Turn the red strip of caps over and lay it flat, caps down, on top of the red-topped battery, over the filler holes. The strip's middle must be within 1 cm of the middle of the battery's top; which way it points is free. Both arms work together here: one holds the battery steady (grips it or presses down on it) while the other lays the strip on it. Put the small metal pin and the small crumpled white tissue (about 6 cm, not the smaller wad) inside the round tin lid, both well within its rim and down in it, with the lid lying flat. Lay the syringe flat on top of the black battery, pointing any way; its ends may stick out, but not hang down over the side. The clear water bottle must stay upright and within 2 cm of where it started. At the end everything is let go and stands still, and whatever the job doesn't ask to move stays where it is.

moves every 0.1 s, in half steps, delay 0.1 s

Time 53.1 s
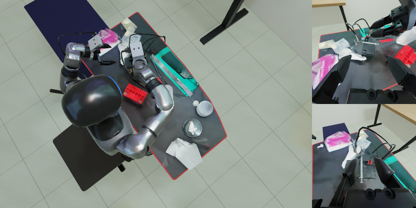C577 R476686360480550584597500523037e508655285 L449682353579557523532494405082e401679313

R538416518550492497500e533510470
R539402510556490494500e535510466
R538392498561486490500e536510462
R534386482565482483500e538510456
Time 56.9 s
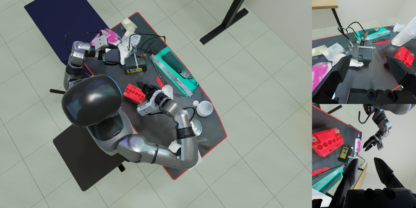C577 R483666309428536560469407519037e527656239 L457683353584553512520490403082e405681317

L571516483493534493500e531508529
L576518478493536493500e535508533
L580518474495540492500e539506532
L581518466497542494500e541504532
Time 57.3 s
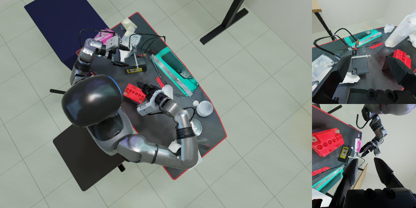C577 R483666309428536560469407519037e527656239 L469686351587549493500486401082e411682323

L583518461500542496500e544502534
L582520455500544498500e546498534
L580522452502544500500e548494535
L575524448504544502500e548492533
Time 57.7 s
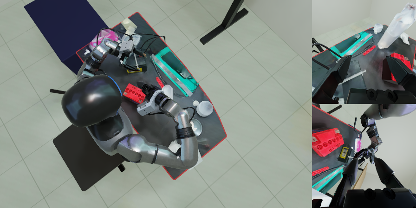C577 R483666309428536560469407519037e527656239 L484689344584546472475486404082e419683329

L571526447506544501500e549488531
L565528447508544503500e549484531
L557530448513544505500e549480531
L547532451515542509500e547478529
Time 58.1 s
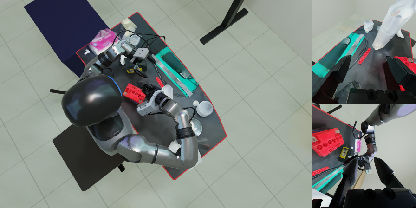C577 R483666309428536560469407519037e527656239 L496693336573550453452490413082e427681334

L540536458517538510500e547476525
L533538467519534510500e543474524
L526540475521532510500e540470522
L518538484521530512500e538468520
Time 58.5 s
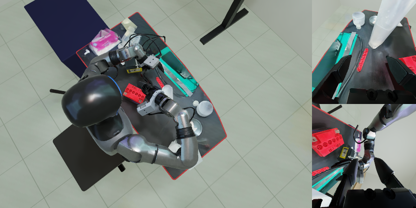C577 R483666309428536560469407519037e527656239 L503700330558560445434495425082e435676339

L513536493523528512500e536468518
L506534501523524512500e532468515
L503532510523520510500e527468513
L502526518523518508500e525470511
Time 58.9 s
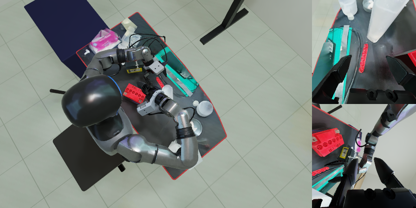C577 R483666309428536560469407519037e527656239 L504707329543572446423499436082e441671342

L500522522523516508500e523470510
L499516528523514508500e521470508
L499512530521510506500e519472508
L499508530519508504500e515476507
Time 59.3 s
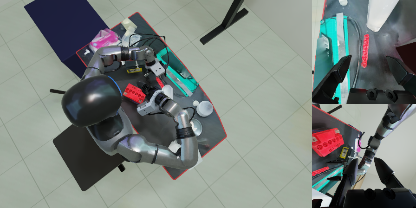C577 R483666309428536560469407519037e527656239 L503713333533582453417501444082e445666344

L501502528516506502500e513478505
L505498526514506501500e513482505
L506494519510504499500e510484503
L508490515506502497500e508488501
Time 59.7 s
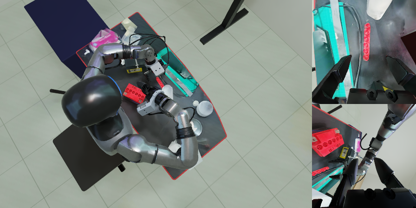C577 R483666309428536560469407519037e527656239 L501715337528587460415503447082e446663344

L511488507e506492501
L513484505
L514484503
L516482502501500494500
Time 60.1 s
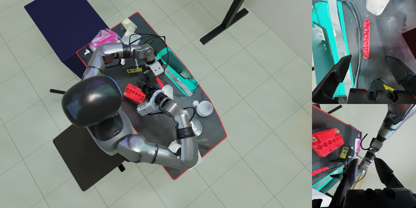C577 R483666309428536560469407519037e527656239 L500716338526588461415502448082e447663345

L516482502501502494500
L512488501
L506494499
L504496500
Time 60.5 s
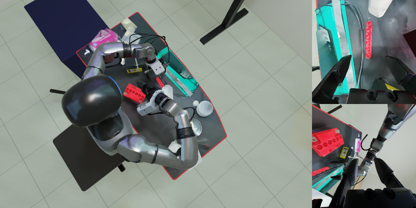C577 R483666309428536560469407519037e527656239 L502715339528588462415505448082e447662345

L504496500
L502496500
hold
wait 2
L503508494500500500460
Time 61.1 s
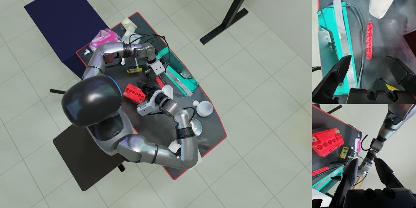C577 R483666309428536560469407519037e527656239 L503714339529588462415505448082e448662345

L507516485500500500460
L508524479500500502465
L506530479502498502484
L501534488502498504494
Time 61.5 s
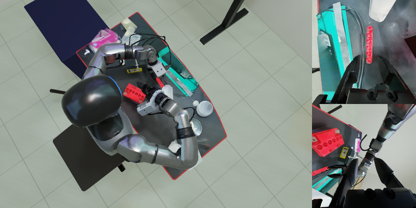C577 R483666309428536560469407519037e527656239 L505716336529587460414506449037e449663344

L496536496
L494532503502500504495
L494524505502502502495
L494516505502502502469
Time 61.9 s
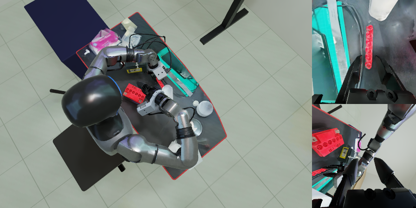C577 R483666309428536560469407519037e527656239 L505720334529587461415505448031e450665343

L494512503502500502471
L494510501502500502486
L494508499502500502488
L494510501502500504488
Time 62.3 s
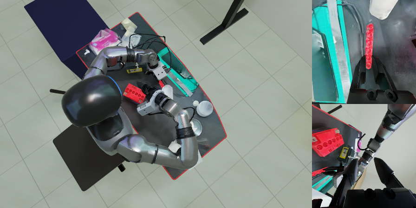C577 R483666309428536560469407519037e527656239 L505720335530587461415506448013e450666343

L492510501502500504488
L486470518
L479430534
L480396540
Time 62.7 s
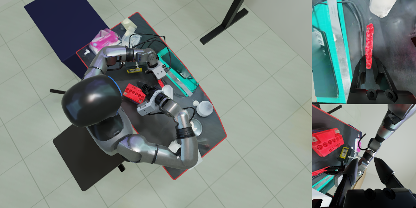C577 R483666309428536560469407519037e527656239 L503718337528588463415505448013e449664344

L489384533496502496490
L496424519494502497490
L502464504
L506486495
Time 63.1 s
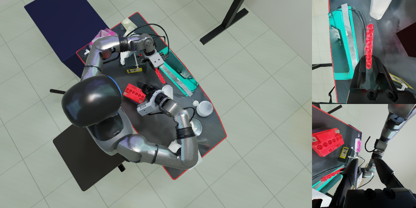C577 R483666309428536560469407519037e527656239 L500703343527589463414505448013e445656346

L506488497
L506490497
L506490497
L506492499
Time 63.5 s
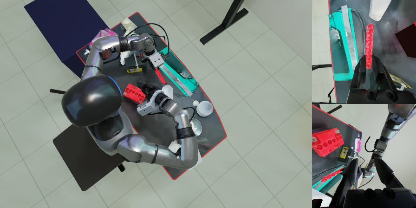C577 R483666309428536560469407519037e527656239 L501703343528588462415504448013e445656346

L504494500
L502496500
hold
hold
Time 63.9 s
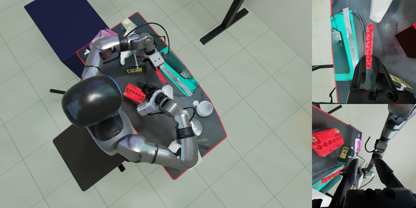C577 R483666309428536560469407519037e527656239 L501702343529588461414505448013e445656346

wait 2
L500500498498498500490e498500500
L499500490490492501490e496506500
L500500478478484500490e492512499
L499502468464476502490e486520497
L498498458452468501490e482526498
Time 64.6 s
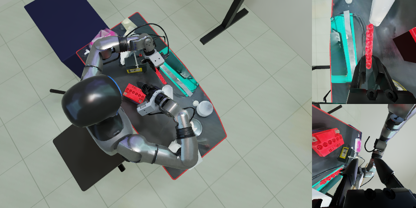C577 R483666309428536560469407519037e527656239 L501702341531584456418500443013e444657346

L497492452442462504490e478530496
L494484444434460507490e473532495
L491476447427458509490e469534491
L484468443421460512490e465536490
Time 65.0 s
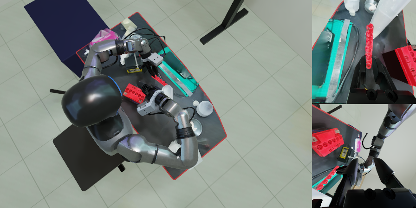C577 R483666309428536560469407519037e527656239 L499702332540566437433474430013e440662345

L480460446417462516490e463534488
L473450450415466519490e458532484
L467444453414472521490e456530482
L460436458415478519490e454526481
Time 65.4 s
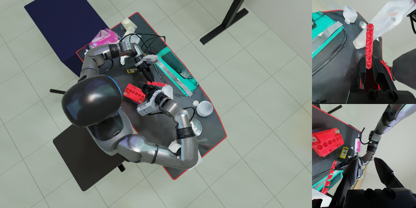C577 R483666309428536560469407519037e527656239 L495696324552536422455434439013e433668343

L454430462419484516490e452522479
L449426469425490516490e452518479
L445424473431496513490e456512478
L443426478439502508490e458510478
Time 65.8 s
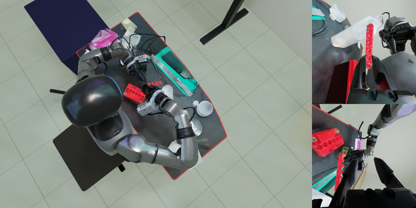C577 R483666309428536560469407519037e527656239 L486685318558504419469409474013e424672339

L444430480446506505490e462506480
L448438483454506505490e466504481
L454448487464506504490e472502485
L465460490472506501490e479502488
